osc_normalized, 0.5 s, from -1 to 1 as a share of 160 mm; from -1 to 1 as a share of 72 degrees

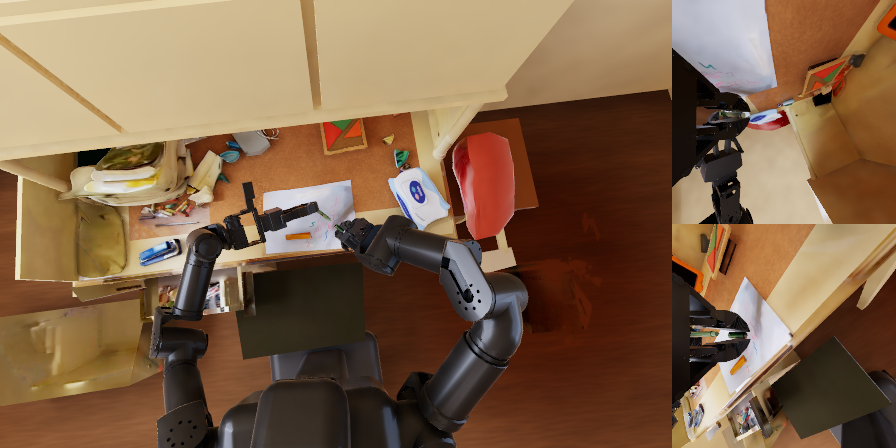R 459 -126 69, 30 30 -91, -73 68 -2, 12. L 533 -50 112, 23 -95 -21, -34 -28 89, 10. Camera 279 -84 1187, 18 -2 -98, -13 -99 0

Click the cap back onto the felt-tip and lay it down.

[0.003, 0.000, 0.003, 0.000, 0.000, 0.000, 1.00, -0.063, -0.064, -0.058, 0.001, 0.009, -0.007, 1.00]
